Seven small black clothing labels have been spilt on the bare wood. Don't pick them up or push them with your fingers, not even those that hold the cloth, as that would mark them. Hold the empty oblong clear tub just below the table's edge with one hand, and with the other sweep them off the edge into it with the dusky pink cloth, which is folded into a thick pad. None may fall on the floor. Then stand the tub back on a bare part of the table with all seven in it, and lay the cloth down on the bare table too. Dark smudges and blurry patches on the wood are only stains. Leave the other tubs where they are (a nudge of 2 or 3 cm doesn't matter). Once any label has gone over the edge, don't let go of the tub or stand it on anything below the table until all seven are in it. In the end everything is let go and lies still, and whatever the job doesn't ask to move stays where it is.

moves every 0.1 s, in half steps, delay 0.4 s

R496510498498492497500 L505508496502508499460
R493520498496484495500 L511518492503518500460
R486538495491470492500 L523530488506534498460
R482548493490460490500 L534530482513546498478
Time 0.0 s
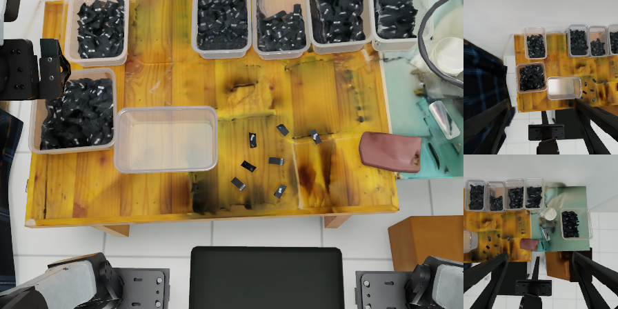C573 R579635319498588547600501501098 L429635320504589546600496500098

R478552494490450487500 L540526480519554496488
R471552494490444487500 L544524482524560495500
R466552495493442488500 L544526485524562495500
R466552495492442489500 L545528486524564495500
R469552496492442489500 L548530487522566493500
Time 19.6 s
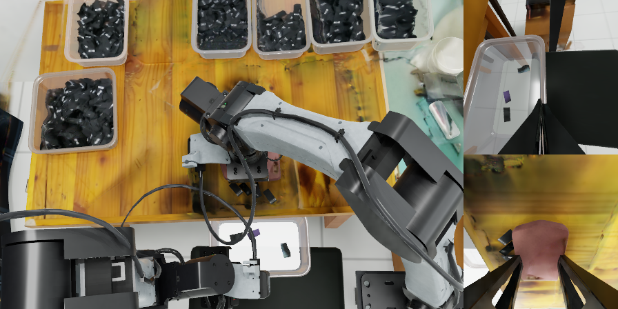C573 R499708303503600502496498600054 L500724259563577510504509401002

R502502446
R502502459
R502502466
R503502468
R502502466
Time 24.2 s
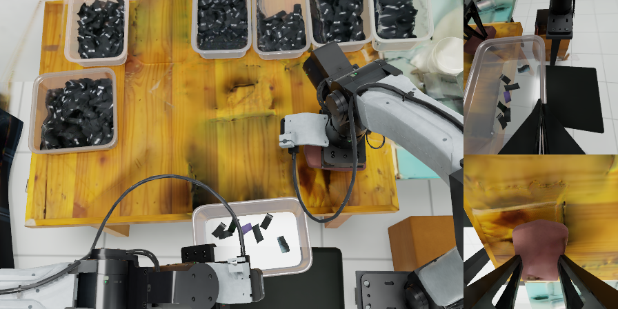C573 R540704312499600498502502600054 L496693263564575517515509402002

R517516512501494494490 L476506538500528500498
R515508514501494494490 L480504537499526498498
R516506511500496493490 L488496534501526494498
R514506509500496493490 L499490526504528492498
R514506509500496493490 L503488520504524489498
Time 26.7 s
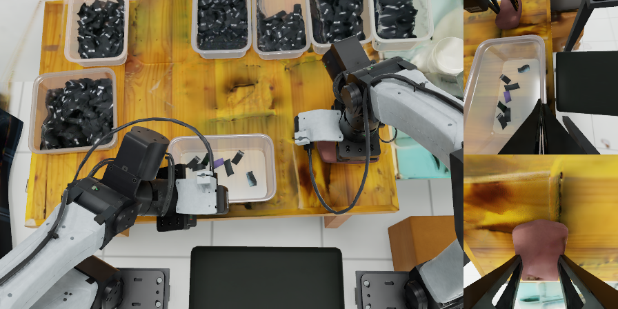C573 R544708315500600500497500600054 L484700289563577510505509401002

hold
R502500499500500500535 L499500498500500500532
R502500499500500500535 L499500498500500500532
R502500499500500500526 L499500498500500500521
hold
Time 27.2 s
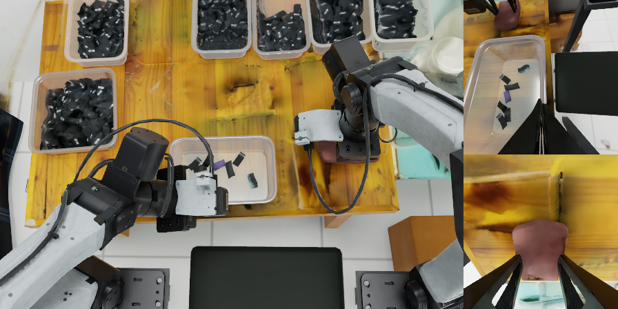C573 R544708315500600500497500600054 L484700288563577509505509400002

hold
hold
hold
hold
R499480498 L492482496
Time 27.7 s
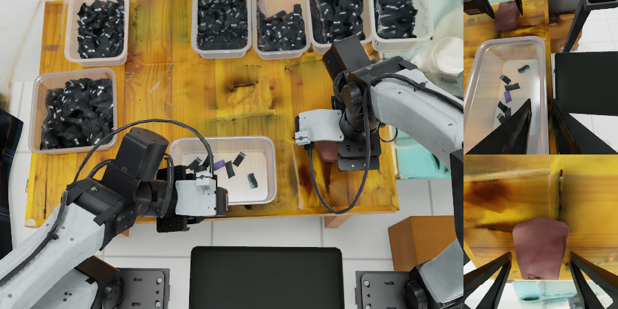C573 R544708315501600500497500600087 L484700288564577510504509400033

R499460498 L485462494
R497428500 L476430491
R497400502 L473402490
R498398501 L475408486
R501410492 L478428477492504503500
R504444485 L484466472488506504500
R505468484 L490484477488504504500
R502480489 L496492485494504502500
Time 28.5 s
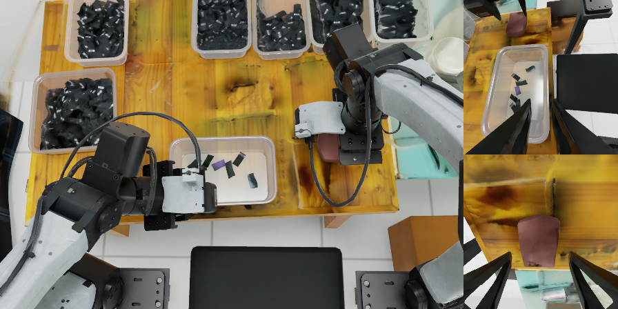C573 R543697317501600500497500600087 L480687290565575515507514401033

R499480496 L501488494
R498480501 L502486499
R497480502507498502500 L504486502
R497482502507500502500 L502486503
R497486502 L502490503
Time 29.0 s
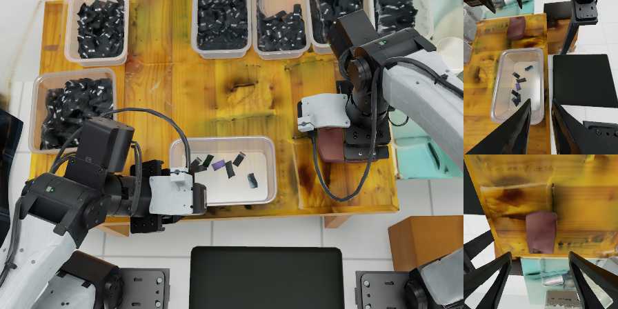C573 R544693315502600497497503600087 L478684286563577510505509401033

R498494501 L501496502
hold
hold
hold
hold
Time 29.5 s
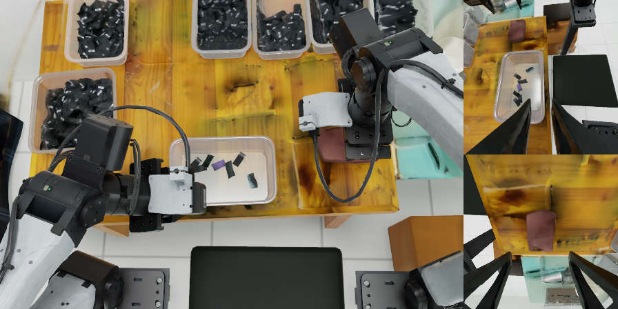C573 R544690315501600500497500600087 L478682286564577510504509401033

hold
hold
hold
hold
hold
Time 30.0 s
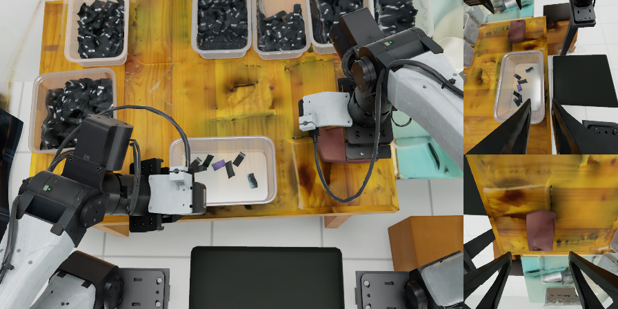C573 R544690315501600500497500600087 L478682286564577510504509401033

hold
hold
hold
hold
hold
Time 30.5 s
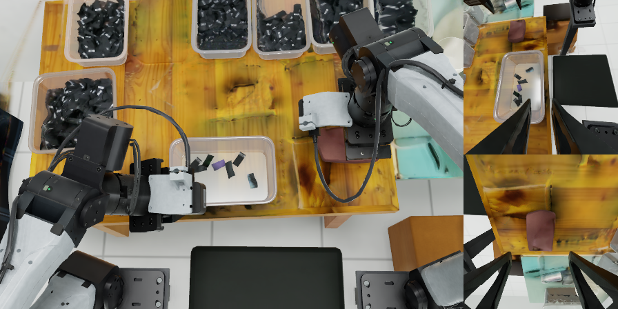C573 R544690315501600500497500600087 L478682286564577510504509401033

done
